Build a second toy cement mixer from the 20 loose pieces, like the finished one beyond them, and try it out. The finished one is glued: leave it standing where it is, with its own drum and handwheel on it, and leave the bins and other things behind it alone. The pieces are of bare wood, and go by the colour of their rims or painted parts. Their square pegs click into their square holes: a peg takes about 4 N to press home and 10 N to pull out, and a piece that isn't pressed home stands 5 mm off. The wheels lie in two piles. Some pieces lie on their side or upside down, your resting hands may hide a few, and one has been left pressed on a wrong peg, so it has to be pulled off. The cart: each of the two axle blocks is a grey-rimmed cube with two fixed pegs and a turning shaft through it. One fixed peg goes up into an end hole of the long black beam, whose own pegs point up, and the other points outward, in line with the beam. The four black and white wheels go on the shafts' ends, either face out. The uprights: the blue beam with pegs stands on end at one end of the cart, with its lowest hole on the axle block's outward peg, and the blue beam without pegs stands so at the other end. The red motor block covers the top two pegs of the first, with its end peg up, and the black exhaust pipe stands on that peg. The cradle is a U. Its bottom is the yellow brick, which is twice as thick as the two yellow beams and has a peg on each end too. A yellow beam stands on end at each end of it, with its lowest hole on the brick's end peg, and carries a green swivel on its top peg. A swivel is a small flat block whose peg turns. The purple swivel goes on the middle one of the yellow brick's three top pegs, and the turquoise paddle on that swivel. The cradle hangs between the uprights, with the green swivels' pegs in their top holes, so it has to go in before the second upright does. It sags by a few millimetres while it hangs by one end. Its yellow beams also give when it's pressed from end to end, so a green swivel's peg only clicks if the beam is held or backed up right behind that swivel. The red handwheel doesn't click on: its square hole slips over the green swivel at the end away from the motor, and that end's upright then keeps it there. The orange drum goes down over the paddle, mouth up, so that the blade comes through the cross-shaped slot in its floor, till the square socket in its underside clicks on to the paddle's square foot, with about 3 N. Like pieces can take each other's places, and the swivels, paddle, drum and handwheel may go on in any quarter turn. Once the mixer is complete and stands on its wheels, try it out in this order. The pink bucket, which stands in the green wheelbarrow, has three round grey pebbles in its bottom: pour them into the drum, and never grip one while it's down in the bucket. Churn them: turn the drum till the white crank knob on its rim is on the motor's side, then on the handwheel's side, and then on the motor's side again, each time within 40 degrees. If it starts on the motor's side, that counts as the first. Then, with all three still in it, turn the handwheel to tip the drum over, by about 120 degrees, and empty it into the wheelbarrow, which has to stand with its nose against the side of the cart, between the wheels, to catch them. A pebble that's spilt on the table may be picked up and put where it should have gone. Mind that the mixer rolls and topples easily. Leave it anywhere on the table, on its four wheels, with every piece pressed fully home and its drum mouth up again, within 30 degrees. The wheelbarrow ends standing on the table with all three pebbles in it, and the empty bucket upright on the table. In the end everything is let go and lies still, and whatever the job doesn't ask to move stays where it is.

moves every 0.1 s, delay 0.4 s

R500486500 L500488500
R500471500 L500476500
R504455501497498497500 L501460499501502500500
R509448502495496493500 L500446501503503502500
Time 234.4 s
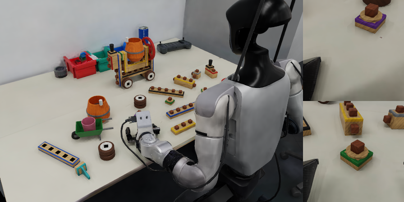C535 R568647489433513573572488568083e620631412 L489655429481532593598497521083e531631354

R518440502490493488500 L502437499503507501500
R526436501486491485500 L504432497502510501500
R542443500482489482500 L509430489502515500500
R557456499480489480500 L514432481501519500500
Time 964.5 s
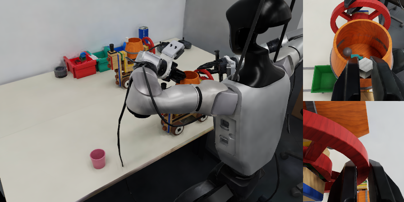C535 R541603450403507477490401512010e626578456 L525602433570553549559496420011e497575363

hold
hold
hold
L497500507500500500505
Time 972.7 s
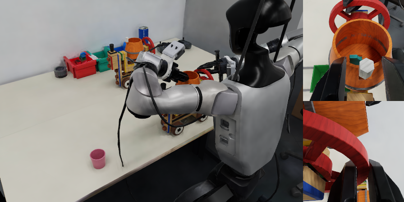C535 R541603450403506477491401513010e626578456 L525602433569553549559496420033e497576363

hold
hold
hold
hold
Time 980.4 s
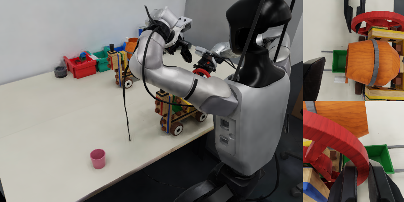C535 R533621459429541443440507580010e609583467 L524589442549578539566497425074e497565383

R502502501488500491491
R502502500488500491491
R503502500488501491491
R503502500488501492491
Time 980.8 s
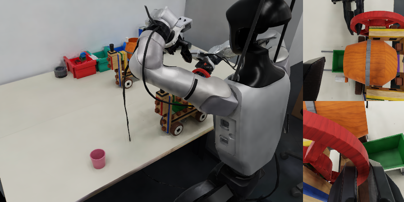C535 R533624458434539436443529577010e605585468 L524589442549578539566497425074e497565383

R503502500488501492491
R503502499488500492491
R504502499488500491491
R504502499489500491491
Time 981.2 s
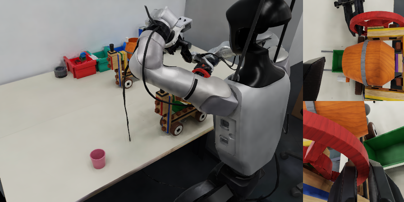C535 R534626458438537431447545572010e602586469 L524589442549578539566497425074e497565383

R504502499489501492491
R503500500492501495491e498507500
R502499501496501498491
R500498502
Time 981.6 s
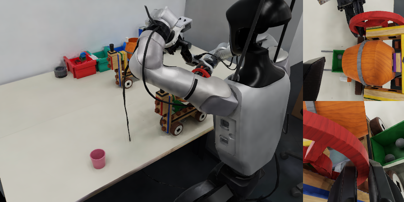C535 R535628456442533426452559565010e599587470 L524589442549578539566497425074e497565383

R500497503
R500498503
R500498503
R500498503
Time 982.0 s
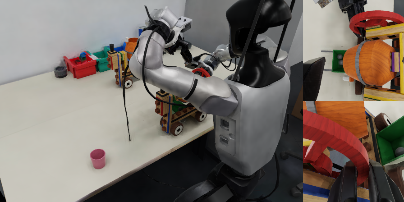C535 R535629456443530424456567559010e598589470 L524589442549578539566497425074e497565383

R500498502
R500498502
R500498502
R501498502
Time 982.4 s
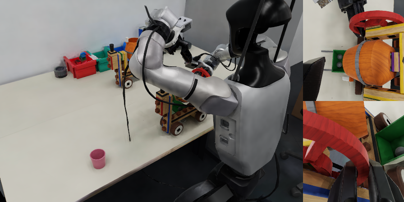C535 R535629456443530424456567560010e598589470 L524589442549578539566497425074e497565383

R501498502
R500498502
R500498502
R500498502
R501498502
R501498502
R500498501
R500498501
R500498502
R500498501
R500498501
R500498501
R500498501
R500498501
R500498501
R500498501
R500498501
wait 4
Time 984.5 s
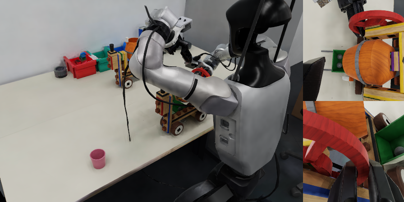C535 R535629456443531424456567560010e598589470 L524589442549578539566497425074e497565383

hold
R499497502506500505491
R497494504513500510491
R495491506521500516491
R493489504525499519491
R493488503527499521491
R493486502528499522491
R494485500528498522491
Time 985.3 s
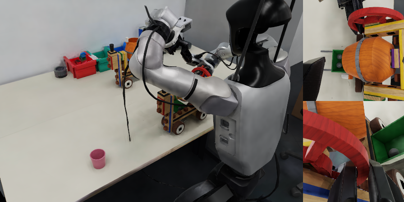C535 R535627458440534428453558566010e600588469 L524589442549578539566497425074e497565383

R495486499528498522491
R496486498528498522491
R497485497527499522491
R498485495527499522491
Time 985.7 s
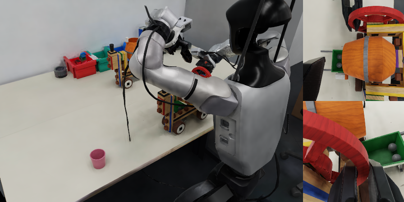C535 R534622461431540440443522579010e607585468 L524589442549578539566497425074e497565383

R498484493527499522491
R499485492528498522491
R500485490527498522491e517502490
R502486489527498522491e516502490
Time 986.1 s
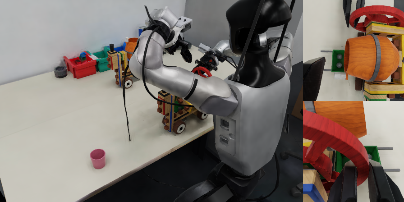C535 R534615461421540454443477579010e615582465 L524589442549578539566497425074e497565383

R502483488528498523491
R503484488529498523491
R504486487527498523491
R505488485526498522491
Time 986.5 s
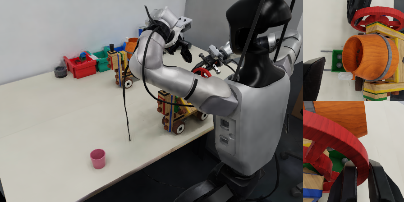C535 R535611459413534465451445567010e620582462 L524589442549578539566497425074e497565383

R506489484526498522491
R507491485524498520491
R506493486521498518491
R504496489512498512491
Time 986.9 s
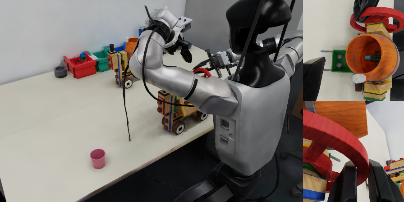C535 R538605455405521475471412538010e625580458 L524589442549578539566497425074e497565383

R502498492504499506491
R501499495
R501500496497500502491
R501500496497499502491
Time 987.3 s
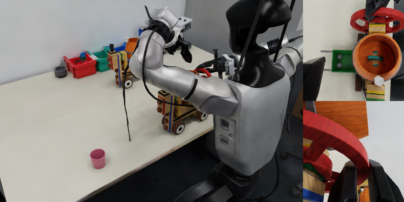C535 R540603451403508478489401512010e627579455 L524589442549578539566497425074e497565383

R501500496497499502491
R501501496497500501491
R501501496497500501491
R501501496497500501491
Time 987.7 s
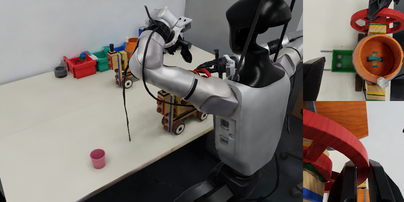C535 R540603451403508478490401511010e627579455 L524589442549578539566497425074e497565383

R501501497497499501491
R501501497497499501491
R501501497497499501491
R501501496497500501491
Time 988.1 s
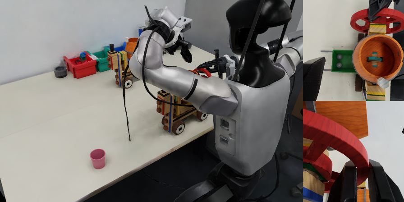C535 R540603450403507478490401511010e627579455 L524589442549578539566497425074e497565383

R501500496497500501491
R501500496497500501491
R501501496497500501491
R501501496497500501491
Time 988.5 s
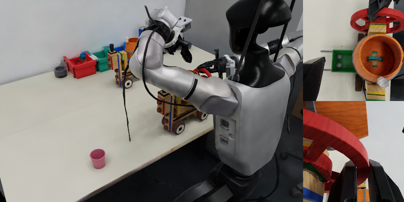C535 R540603451403508477490401511010e627579455 L524589442549578539566497425074e497565383

R501501496497499501491
R501501497497499501491
R501501497497499501491
R501501496497500501491
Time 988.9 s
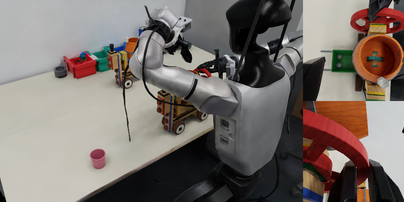C535 R540603450403508478490401511010e627579455 L524589442549578539566497425074e497565383

R500501496497500501491
R500501496497500501491
R501501497497499501491
R501501497497499501491
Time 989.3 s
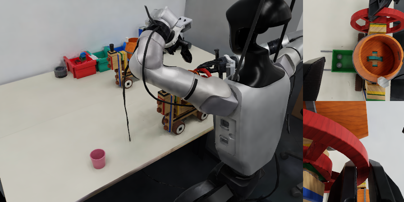C535 R541603451403508478490401511010e627579455 L524589442549578539566497425074e497565383

R501501496497499501517
R500501496497500501517
R500501496497500501513
R500501496497500501500
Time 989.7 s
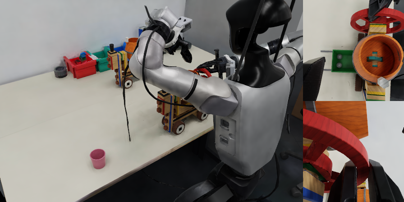C535 R541603451403508478490401511010e627579455 L524589442549578539566497425074e497565383

R501501497497500501500
R501501497497499501500
R501502497497499501500
R501502497497500501500
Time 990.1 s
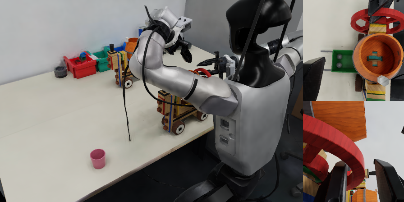C535 R540603450403507478490401511025e627579455 L524589442549578539566497425074e497565383

R501502497
R501503497
R501503497
R501503497
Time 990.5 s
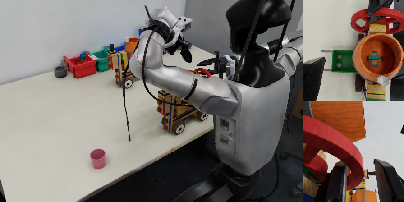C535 R540602450403507477491401511025e627579455 L524589442549578539566497425074e497565383

R501503497
R501503497497499500500
R501503497
R501503497
R501503497
R501503496
R501503497
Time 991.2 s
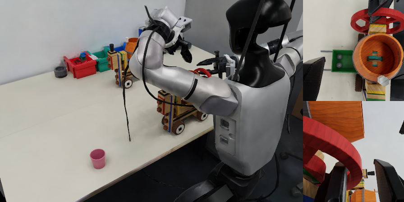C535 R540602450403506477491401511025e627579455 L524589442549578539566497425074e497565383

R501502498
R501502498
R501502498
R501502498
